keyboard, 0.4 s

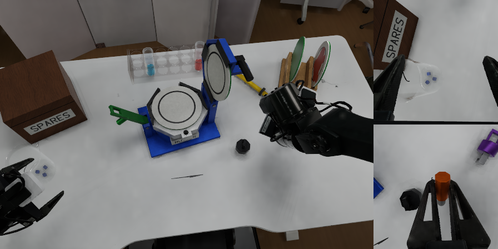R 221 613 293, 6 88 47, 92 14 -37, 13. L -300 571 160, 30 61 74, 64 45 -63, 88. Camera 721, 0 89 45, 100 0 0

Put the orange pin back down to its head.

R> a78 r22 s1 i24 q9 l8 x13 L> a82 f14 s14 i1 e1 l18 z4
